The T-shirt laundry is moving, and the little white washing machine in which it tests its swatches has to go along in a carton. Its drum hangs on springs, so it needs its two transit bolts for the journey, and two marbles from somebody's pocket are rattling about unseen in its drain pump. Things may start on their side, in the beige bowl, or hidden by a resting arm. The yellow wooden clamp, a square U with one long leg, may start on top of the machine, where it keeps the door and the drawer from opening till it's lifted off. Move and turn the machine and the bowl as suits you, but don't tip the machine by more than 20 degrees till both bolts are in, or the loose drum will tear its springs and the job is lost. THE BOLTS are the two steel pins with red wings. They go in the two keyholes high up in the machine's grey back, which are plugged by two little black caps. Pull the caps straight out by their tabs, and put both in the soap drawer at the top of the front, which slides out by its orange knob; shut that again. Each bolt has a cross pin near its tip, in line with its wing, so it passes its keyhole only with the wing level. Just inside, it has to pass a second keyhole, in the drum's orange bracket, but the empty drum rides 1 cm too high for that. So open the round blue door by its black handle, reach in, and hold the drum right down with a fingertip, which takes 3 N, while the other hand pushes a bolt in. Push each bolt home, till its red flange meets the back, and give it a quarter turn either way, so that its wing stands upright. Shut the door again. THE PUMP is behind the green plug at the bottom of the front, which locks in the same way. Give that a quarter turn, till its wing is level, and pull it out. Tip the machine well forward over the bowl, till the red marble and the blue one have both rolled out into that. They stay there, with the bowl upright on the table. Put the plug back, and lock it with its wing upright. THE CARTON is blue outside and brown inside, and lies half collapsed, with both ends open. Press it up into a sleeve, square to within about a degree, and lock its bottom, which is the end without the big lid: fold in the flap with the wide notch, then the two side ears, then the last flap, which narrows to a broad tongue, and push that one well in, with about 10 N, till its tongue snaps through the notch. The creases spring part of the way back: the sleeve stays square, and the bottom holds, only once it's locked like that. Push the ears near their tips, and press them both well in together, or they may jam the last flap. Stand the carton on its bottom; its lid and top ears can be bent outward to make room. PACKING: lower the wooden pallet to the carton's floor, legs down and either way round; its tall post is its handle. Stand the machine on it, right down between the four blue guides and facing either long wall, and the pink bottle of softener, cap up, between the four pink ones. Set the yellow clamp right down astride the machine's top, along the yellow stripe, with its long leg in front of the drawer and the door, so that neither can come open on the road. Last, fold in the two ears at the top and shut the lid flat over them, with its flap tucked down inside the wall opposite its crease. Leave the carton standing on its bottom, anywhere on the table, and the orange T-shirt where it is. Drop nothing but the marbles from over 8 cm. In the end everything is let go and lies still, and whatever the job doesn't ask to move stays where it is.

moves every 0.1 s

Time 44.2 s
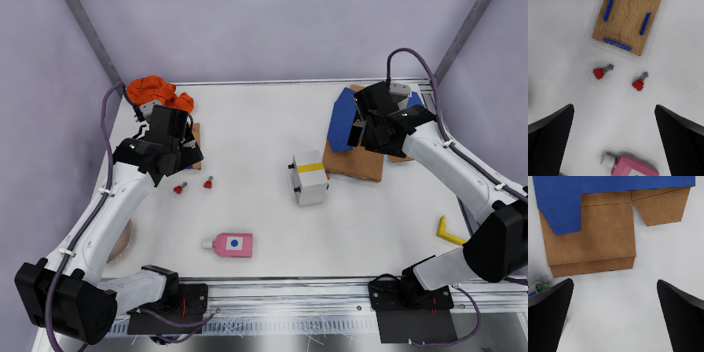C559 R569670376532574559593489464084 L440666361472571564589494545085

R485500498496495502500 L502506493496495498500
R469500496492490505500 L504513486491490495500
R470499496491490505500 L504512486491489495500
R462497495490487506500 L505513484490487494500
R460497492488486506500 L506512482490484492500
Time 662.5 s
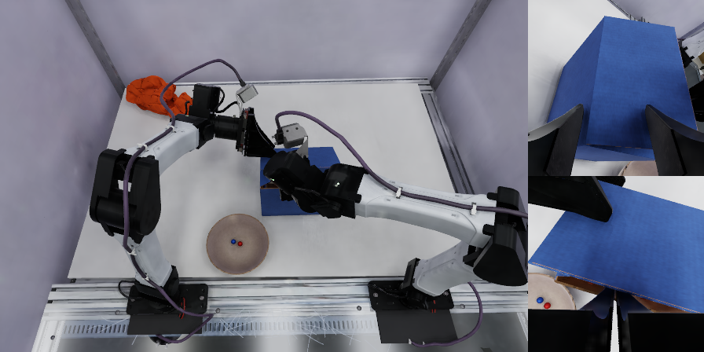C559 R508668350477562575595498530000 L503665369599515495506437422065

R499497494 L499503498508499501500
R499496493 L499504498509499501500
R499497493 L499503499510498502500
R500496493 L499503499510498502500
R500496494 L499502499510498502500
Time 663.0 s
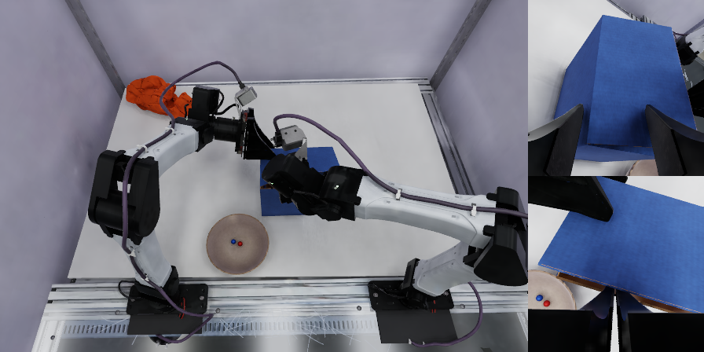C559 R508668348478562575595497531000 L503665368599514495504443418065

R500495494 L500502499510497502500
R500495494 L500502499510497502500
R500495494 L500503499510497503500
R501494495 L500502499507497503500
R501494496 L500502500506497503500
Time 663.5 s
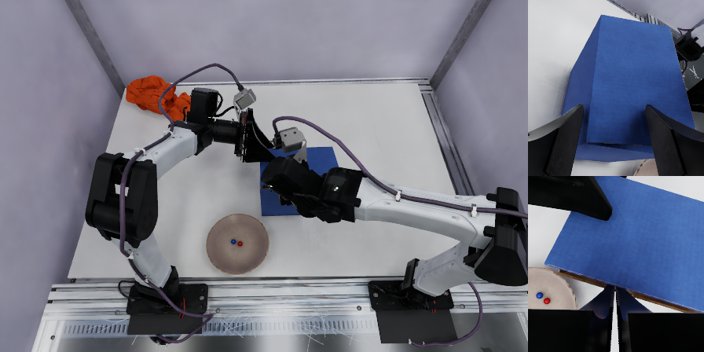C559 R508668347478562575595497531000 L502666368599514496503449414065

R501494496 L501502500504497503500
R500494497 L501502500504497503500
R500495497 L501502500503497503500
R500495497 L501501500503496503500
R500496498 L501501501502497503500
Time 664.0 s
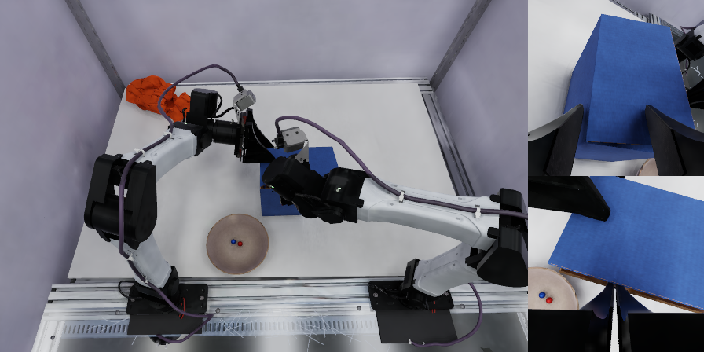C559 R508667347477562575595498530000 L502666367599514496504451413065

R499498498 L501501501502497503500
L501501501501497503500
L502501501501497503500
L501500501501497502500
L501501501501497502500
L502501501501497502500
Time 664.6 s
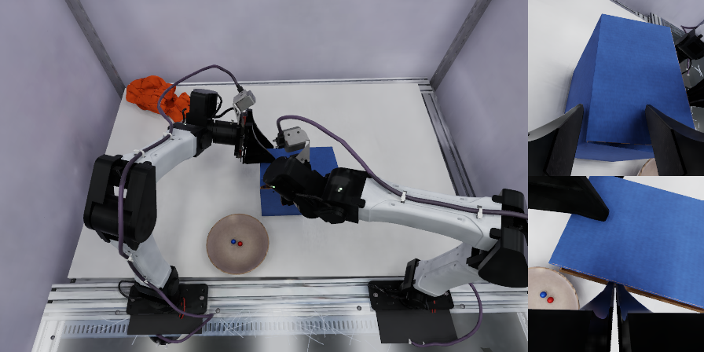C559 R508667347477562575595499530000 L502666367599514497504452412065

L502500501500497503500
L502500501500497503500
L502500501500497503500
L501500501500497503500
L502500501500497503500
L502500501501497503500
R498502499 L502500501502497503500
R498502499 L501501501504497503500
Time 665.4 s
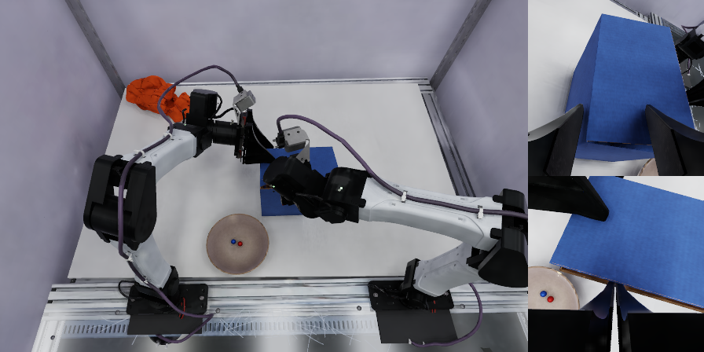C559 R508667346477562575595499530000 L502666367599514497504452412065

R499503499 L502501500505497503500
R499503498 L502501500506497502500
R499503498 L502501500507498502500
R499504497 L502502500508498502500
R499504497 L502503500509498502500
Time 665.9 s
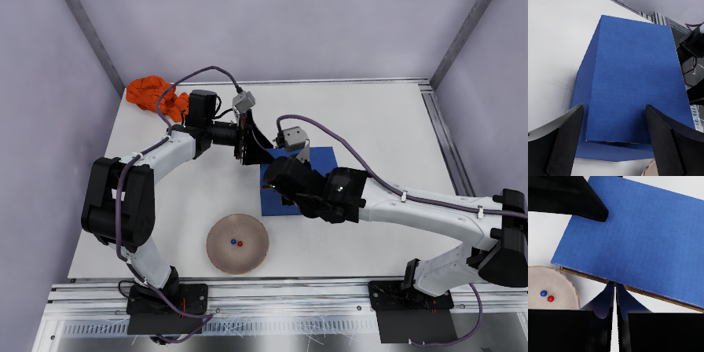C559 R508667346477562575595499530000 L502666367599515498505457410065

R499505496 L502504500509498502500
R499506496 L502505499508498502500
R500506496 L502505500506498503500
R500506497 L502506500503498503500
R501506497 L502507500501498503500
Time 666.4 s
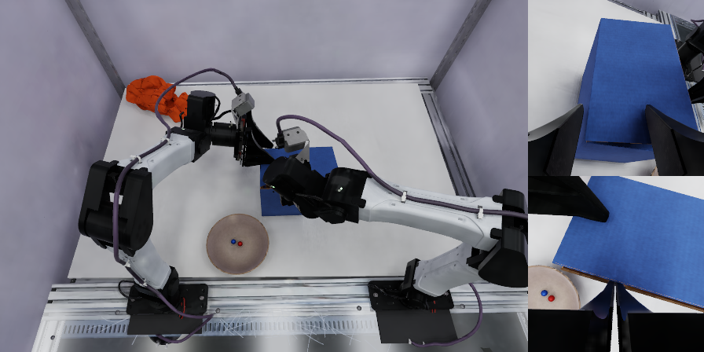C559 R508667346477562575595499530000 L502665367599514499504464407065

R501506497 L502507500500498503500
R501506497 L502507500500498503500
R501506498 L502507500500498503500
R502506498 L502507500500498503500
R503505499 L502507500500498503500
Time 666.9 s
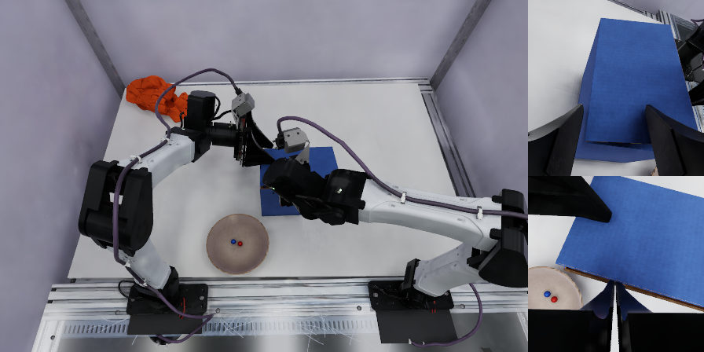C559 R507667346476561575595501530000 L502665367599514499504464407065

R504504499 L502507500500497503500
R504504499499500497500 L502506500500497503500
R504504499499500497500 L502507500500497503500
R504504499499500497500 L502507500500497503500
R504503499499500497500 L502507500499498503500
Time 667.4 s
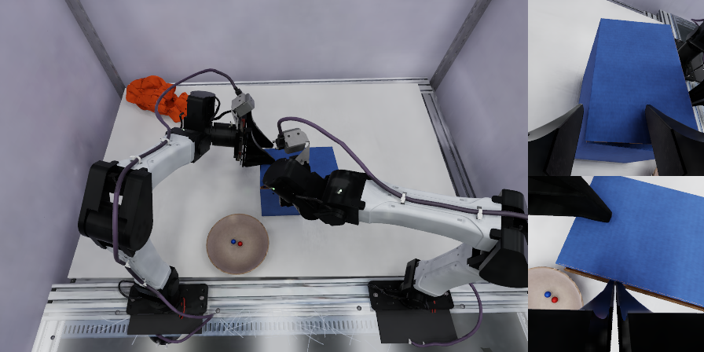C559 R507667346476561575595501530000 L502665367599514499504465406065

R504504499499500497500 L502507500499498503500
R504503499 L502507500499497503500
R503503499 L502507500499497503500
R503503499 L502507500499498503500
L502502501500498502500
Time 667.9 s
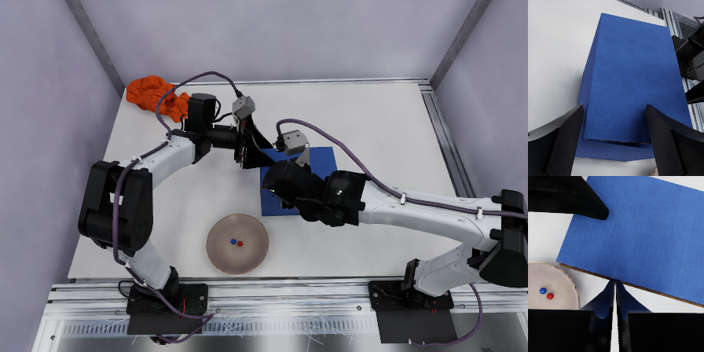C559 R508668345477563575595499530000 L502667366599515500505464407065

L503500502
R498499501 L502499502
R498499501 L502499502
R498499501 L501498501
R498499501 L501498501
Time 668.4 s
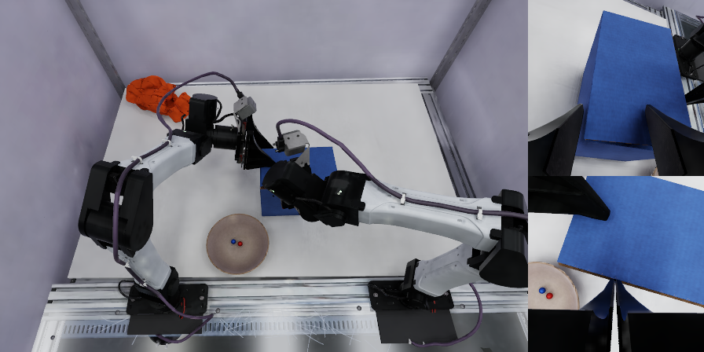C559 R509668345477563574595499530000 L502668366599517500507464407065

R498499501 L501498501
R498499501 L501498501
R498499501 L501498501
R498499501 L501498501
R500497494 L501498501
R501495487500501500500 L501498501
R504492481502499501517 L501498501502499500500
R509489478503497502517 L501498500504499500500
R515484479507492503540 L500498499507500499500
R522481482511489503536 L499496499509501499500
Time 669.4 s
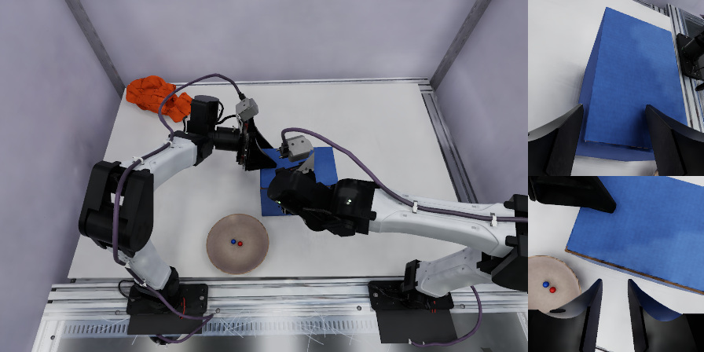C559 R511665340474559577595500533034 L503669366598518502509465407065

R527484484513487502540 L499495499511501499500
R528486484513487501527 L499496499512501499500
R529491484511487500516 L499497499512501498500
R529494483510488499505 L499498499512501498500
R525497484508489500500 L499499500512501499500
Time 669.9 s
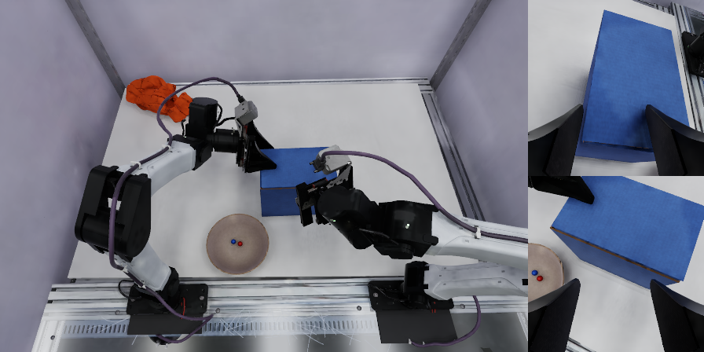C559 R523660335462545581590498543070 L503669366598517504508472404065

R521500485506491501500 L499501500512501499500
R511502489503493500500 L499501500511501500500
R503505492501495499500 L499502501509501500500
R497506494500496498500 L499503501506501500500
R497508494499496497500 L499503501505500500500
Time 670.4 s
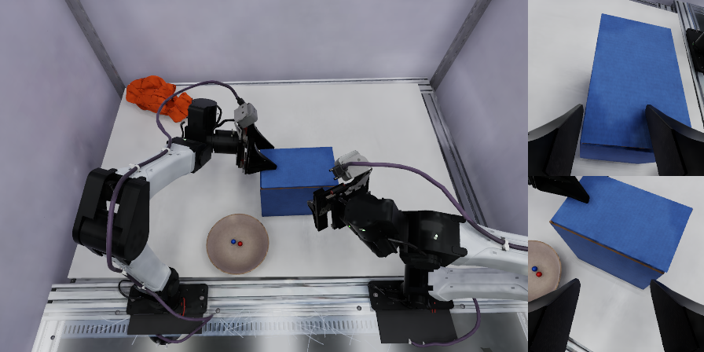C559 R528658333457540581589500546070 L503668365599516504508478403065

R497509495499496497500 L498500503504500500500
R497509495499497497500 L498498505504500500500
R497508495499497497500 L498495508504500500500
R497505496499497498500 L498491511504500500500
R499503498 L499490511504500500500
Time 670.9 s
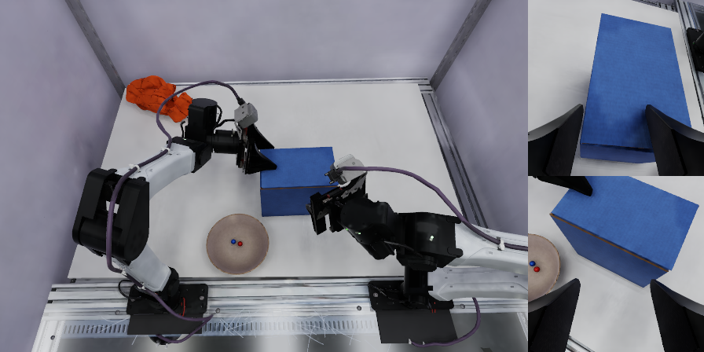C559 R527660333457541580588497548070 L503668365598517504508478403065

L499489512504500500500
L492480513505500499500
L485471515505501498500
L473464515506501498504
L466460514507501497500
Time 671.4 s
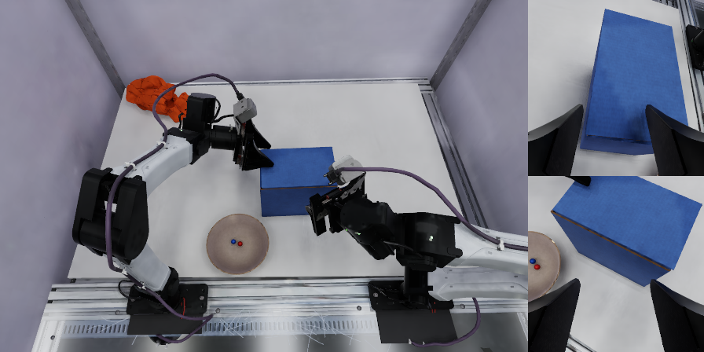C559 R527660332456542579587497549070 L499666367598522504510475404066

L469463511509502495500
L472467505509503495512
L476469502510504494512
L477467503511504493509
L478466505512504493500
